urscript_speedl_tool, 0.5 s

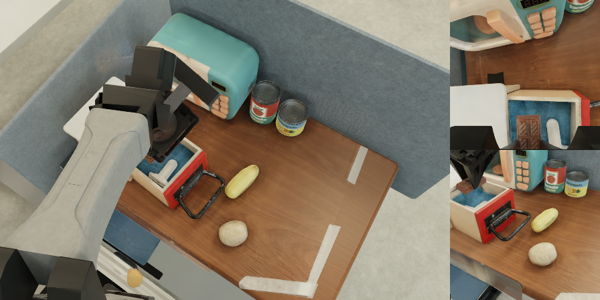R -130 634 320, 5 91 41, 75 24 -61, 27. Camera 747, 0 90 44, 100 0 0

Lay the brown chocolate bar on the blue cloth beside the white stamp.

speedl(in_tool([-0.014, 0.002, 0.071, 0.00, 0.00, 0.00]), a=5)
rq_move(255)
